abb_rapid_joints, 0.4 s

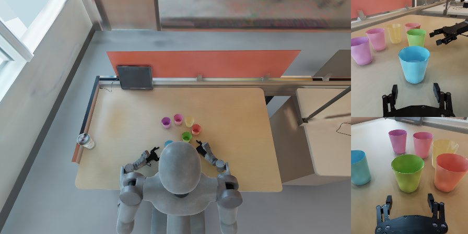R joints -25 10 2 -100 -1 -2 42, 371 -108 52, 69 66 -30, 69 -72 0, 71. L joints 28 16 -8 -93 -8 -16 -59, 306 148 51, 58 -78 -22, -80 -60 0, 71. Camera -105 16 1366, 48 2 -88, 3 -100 0
T_ROB_R: MoveAbsJ [-25.2,10.2,2.2,-99.9,-0.6,-1.9,42.0], vmax, fine, tool0;
T_ROB_R: g_MoveTo 70.6;
T_ROB_L: MoveAbsJ [28.0,16.1,-8.4,-93.1,-8.5,-16.1,-58.8], vmax, fine, tool0;
T_ROB_L: g_MoveTo 70.6;

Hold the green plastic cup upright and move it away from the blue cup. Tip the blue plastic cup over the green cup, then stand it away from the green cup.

T_ROB_R: MoveAbsJ [-23.5,10.1,1.2,-97.6,-0.7,-3.1,42.4], vmax, fine, tool0;
T_ROB_L: MoveAbsJ [26.2,16.3,-7.2,-91.3,-7.8,-16.7,-59.3], vmax, fine, tool0;
